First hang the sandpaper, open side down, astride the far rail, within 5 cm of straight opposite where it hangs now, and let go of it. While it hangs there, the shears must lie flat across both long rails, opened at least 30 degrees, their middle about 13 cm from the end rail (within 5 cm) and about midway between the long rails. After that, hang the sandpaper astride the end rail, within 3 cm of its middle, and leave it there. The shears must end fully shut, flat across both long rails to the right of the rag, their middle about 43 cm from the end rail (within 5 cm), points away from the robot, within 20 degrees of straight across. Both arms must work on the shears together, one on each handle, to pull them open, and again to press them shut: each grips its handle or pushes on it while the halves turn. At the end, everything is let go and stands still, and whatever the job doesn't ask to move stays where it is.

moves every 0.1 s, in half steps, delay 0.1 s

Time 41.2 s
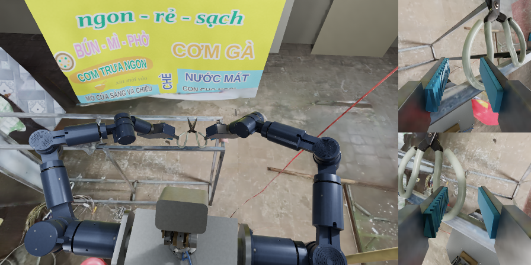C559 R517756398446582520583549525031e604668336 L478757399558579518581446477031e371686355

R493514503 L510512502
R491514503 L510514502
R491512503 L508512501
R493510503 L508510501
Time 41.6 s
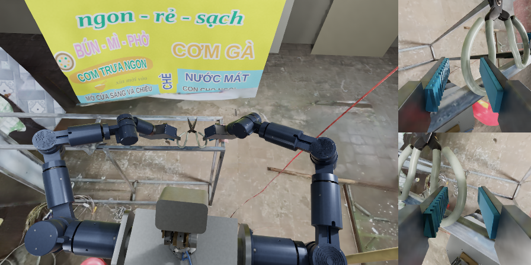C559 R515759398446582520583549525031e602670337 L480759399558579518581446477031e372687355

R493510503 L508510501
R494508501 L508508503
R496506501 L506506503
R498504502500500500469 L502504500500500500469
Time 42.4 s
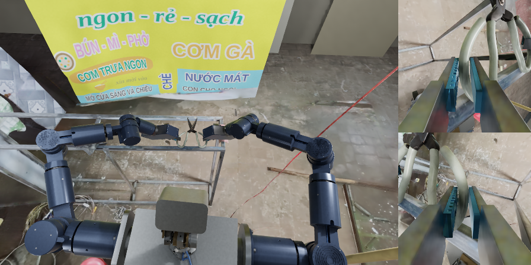C559 R514761399446582520583549525012e601672338 L482761400558579518581446477011e374688356

L500500500500500500490
R500488500 L500488500
R500476500 L500476500
R500478500 L500480500
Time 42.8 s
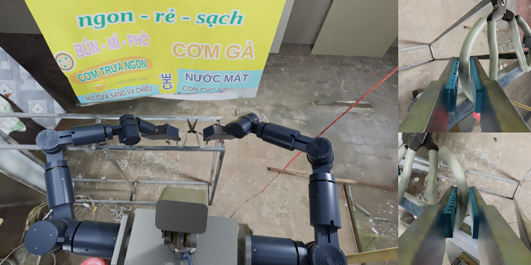C559 R514760399446582519584549525012e601671338 L482760400558580517581446477011e374688356

R500484500 L502484500
R500492500 L500492500
hold
hold
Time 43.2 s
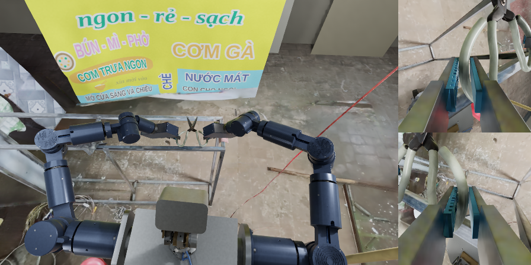C559 R514757399446582519584549525012e601669337 L482757400558580517581446477011e374686356

hold
R490494496500506500490 L501492496500492500490
R485488494500514500490 L499486494500486500490
R483482495502514500490 L499482496500486500490
R483482495502514500490 L499482496500486500490
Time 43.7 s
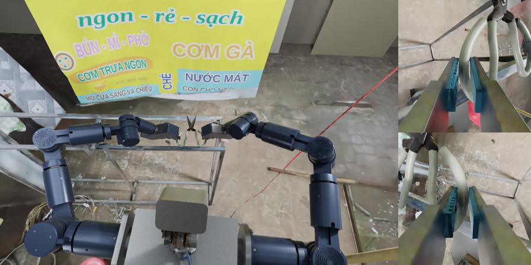C559 R512755398448582523585549519012e598666336 L482756399556580521583446483011e374683355

R481484495500514500490 L499484496502486500490
R480484497500514500490 L501484496502486500490
R481482495502516500490 L501482496502486500490
R481484495502516500490 L499482496500486500490
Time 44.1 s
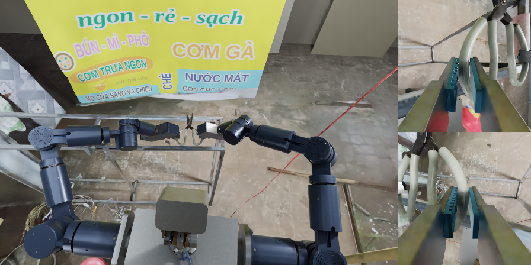C559 R508752397450582529587549509012e592659332 L481752398554580528584446493011e375677353

R481484495500514500490 L501482496500486500490
R481484495500514500490 L501484496500486500490
R480484497500514500490 L501484496502486502490
R480484497500514500490 L501484496502486502490
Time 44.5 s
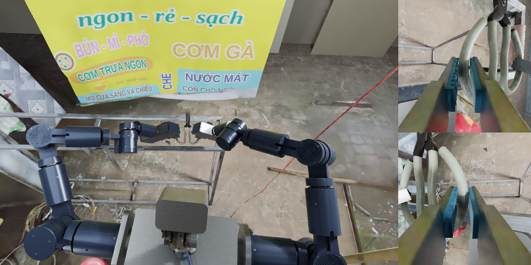C559 R503748396455582535587550497012e583653327 L481748397549580534584446505011e376672352

R488492496500508500490 L500490498502494500490
R496498499
hold
hold
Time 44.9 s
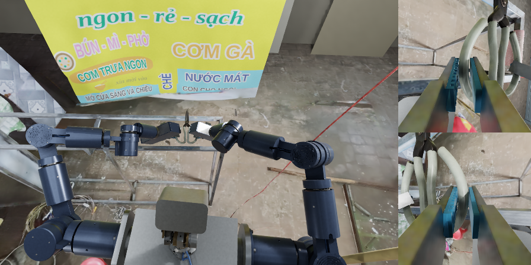C559 R503747396456582537587549494012e579651324 L481747397548580536584447506011e378670352

R500498500500500500519
R500498500500500500519
R500500500500500500508
hold
hold
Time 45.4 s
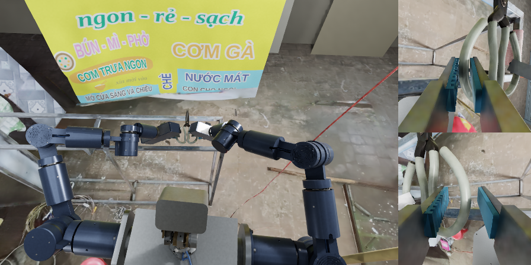C559 R502747396456582537587549494030e581649323 L481747397548580536584446506011e378670352

hold
R514474488
R526450476
R533442485500500500514
R533440495500500500514
R533442499502502500518
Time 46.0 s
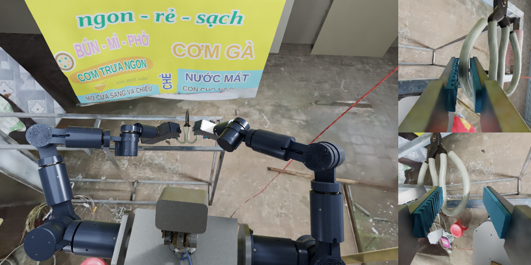C559 R508735393456582537587549494044e586644319 L481747397548580536584446506011e378670352

R531446499502502500516
R516468499
R504492501
hold
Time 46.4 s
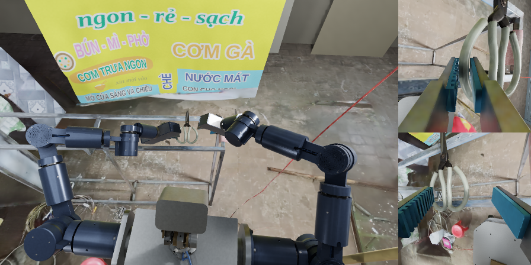C559 R512728393456581538586550493060e591641316 L481747397548580536584446506011e377670351

hold
L489500504e492502499
L459498516500498502490e467506493
L419500528e435512486
L385502532500498502490e407520473
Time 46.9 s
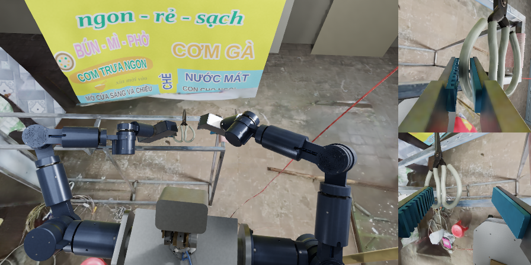C559 R512728393456581538587550494060e591641316 L473747400547580537585447506011e369672349

L362506529e393528461
L353512517498496500490e385536447
L354516503e388544438
L362520490496500497490e398548429
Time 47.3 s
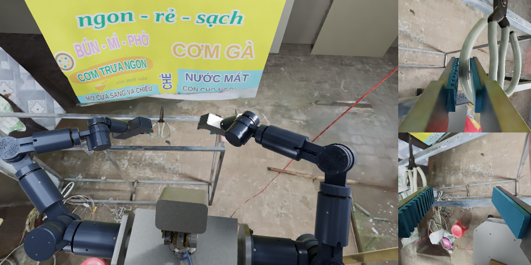C559 R512728393456581538587550494060e591641316 L446749404546581537585448507011e350678341

L381520481e414546428
L405520475497498495490e432542432
L431516477499500496490e450534443
L460510485e473520465
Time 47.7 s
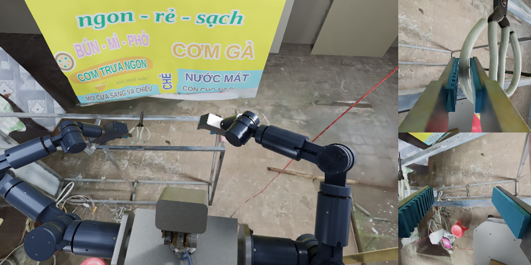C559 R512728393456581538587550494060e591641316 L422753399548580535584447507011e333687327

L487504494e490508486
hold
hold
hold
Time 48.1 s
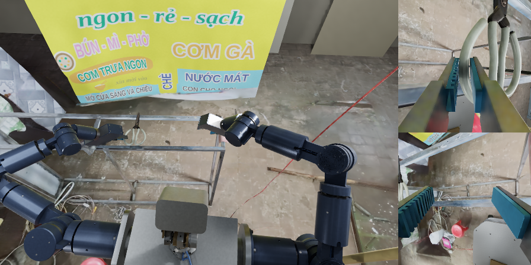C559 R512728393456581538587550494060e591641316 L419754398549580535584446507011e329689323

hold
L500512500
L500524500
L498528500502502500490
L498522500
L500516500
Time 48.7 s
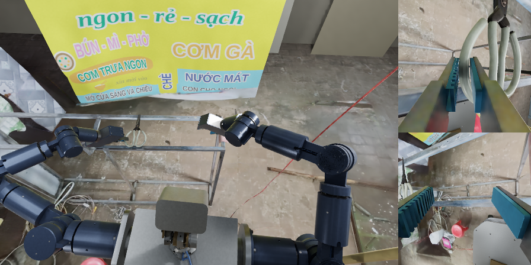C559 R512728393456581538587550494060e591641316 L419758398549580535584446506011e329691323

L500514500
L500508500500500500520
L500502500500500500520
L500500500500500500508
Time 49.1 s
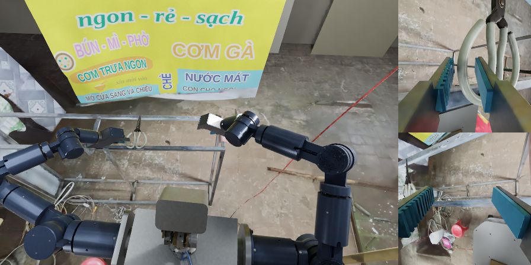C559 R512728393456581538587550494060e591641316 L419760398549580535584446505026e329692323

hold
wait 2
L485478490
L471454479
L471444479500498500510
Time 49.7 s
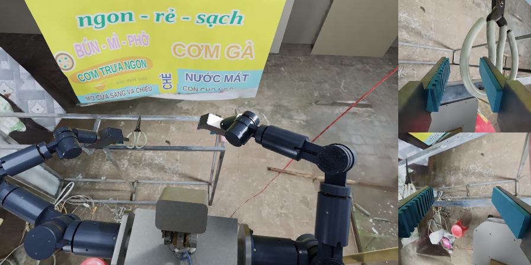C559 R512728393456581538587550494060e591641316 L416756395549580535584446506031e327691320

L475440480500498500510
L477438480500500500515
L479440480500500498513
L484452485500500498509
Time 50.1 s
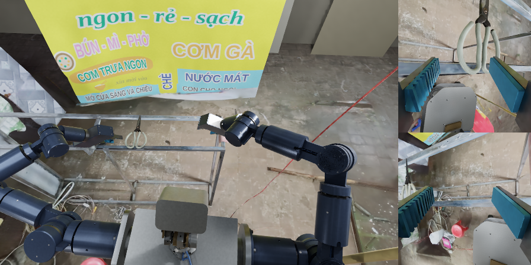C559 R512728393456581538587550494060e591641316 L411743391549580535584446506054e325690315

L489464490500500500507
L495482495
hold
hold
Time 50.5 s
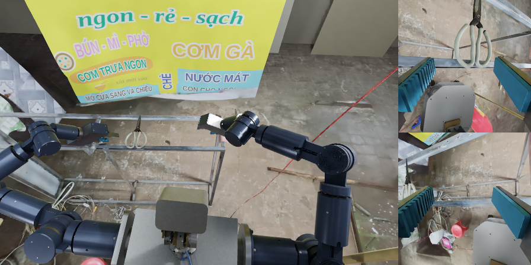C559 R512728393456581538587550494060e591641316 L410738389549580535584446506060e324690313

hold
hold
hold
hold
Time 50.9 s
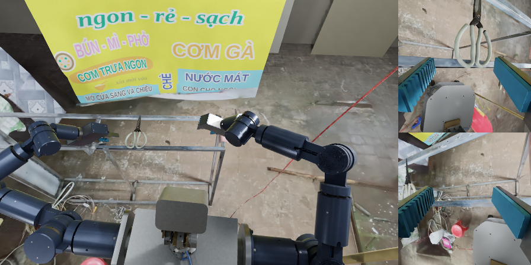C559 R512728393456581538587550494060e591641316 L410738389549580535584446506060e324690313

hold
hold
hold
hold
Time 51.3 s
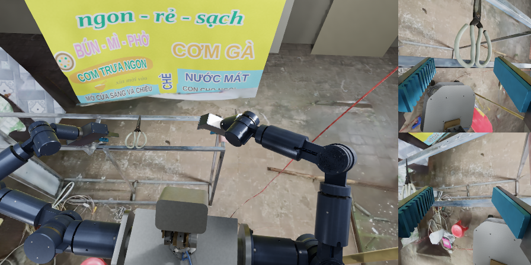C559 R512728393456581538587550494060e591641316 L410738389549580535584446506060e324690313

hold
hold
hold
hold
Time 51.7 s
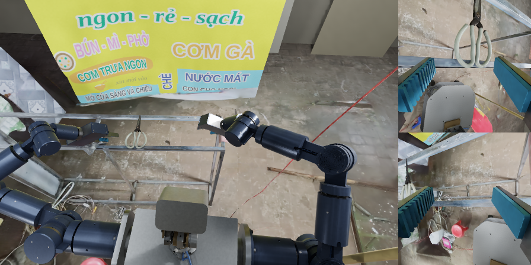C559 R512728393456581538587550494060e591641316 L409738389549580535584446506060e324690313

done
